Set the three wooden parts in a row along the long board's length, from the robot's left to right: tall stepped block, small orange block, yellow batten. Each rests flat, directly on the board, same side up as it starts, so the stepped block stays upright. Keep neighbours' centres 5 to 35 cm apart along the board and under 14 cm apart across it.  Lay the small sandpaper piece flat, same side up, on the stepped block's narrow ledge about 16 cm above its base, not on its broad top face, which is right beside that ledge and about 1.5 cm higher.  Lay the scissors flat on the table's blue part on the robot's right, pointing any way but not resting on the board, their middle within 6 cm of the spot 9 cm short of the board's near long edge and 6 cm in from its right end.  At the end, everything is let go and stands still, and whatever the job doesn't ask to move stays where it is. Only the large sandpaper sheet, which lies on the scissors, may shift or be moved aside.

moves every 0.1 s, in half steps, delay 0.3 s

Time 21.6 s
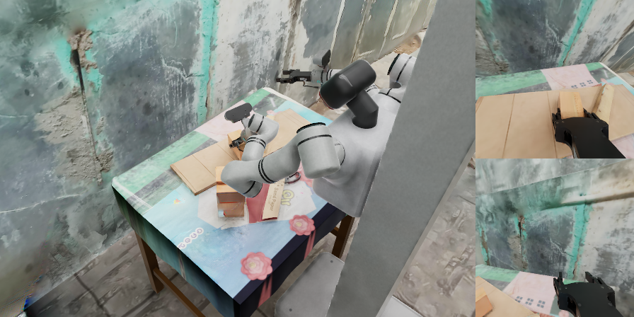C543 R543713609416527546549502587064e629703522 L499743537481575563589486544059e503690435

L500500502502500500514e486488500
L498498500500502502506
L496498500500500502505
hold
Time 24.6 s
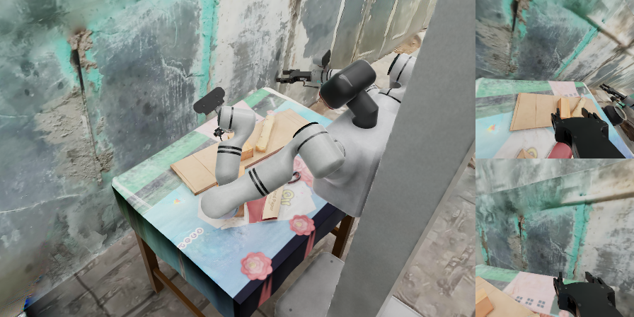C543 R543713609416527546549502587064e629703522 L488696503492567574580460544063e489673401

L499500428512496482500
L499504428514494480500
L503506428512492480500
L503508430512492480500
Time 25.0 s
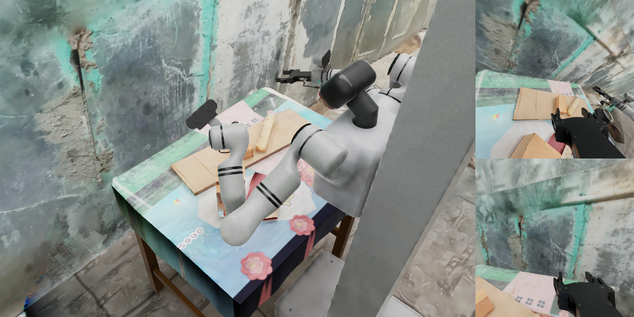C543 R543713609416527546549502587064e629703522 L488693489498560580575448541063e499676385

L503508430512494480500
L503506430514494480500
L503506430514494480500
L503508430514494480500
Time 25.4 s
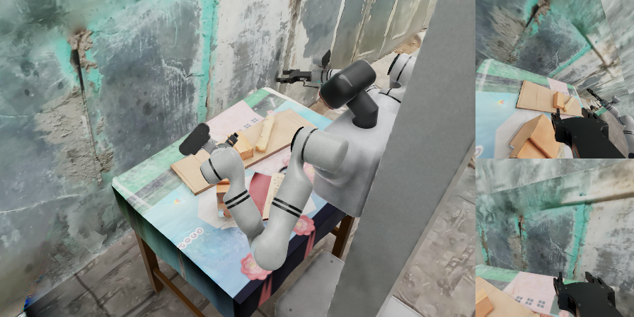C543 R543713609416527546549502587064e629703522 L488693477502554584567437539063e513680375

L503512432514494478500
L505514434516494478500
L505522436518492476500
L505530440520492472500
